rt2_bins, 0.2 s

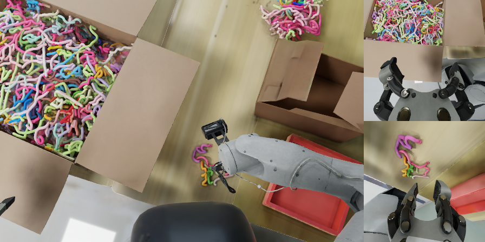R 317 -140 85, 2 2 -100, 36 -93 -1, 40. L 247 455 331, 75 -29 -60, -35 -94 2, 121. Camera 186 4 1259, 22 -1 -98, -2 -100 0

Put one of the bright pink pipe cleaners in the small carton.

0 128 128 124 127 129 127 170 128 128 128 128 128 128 0
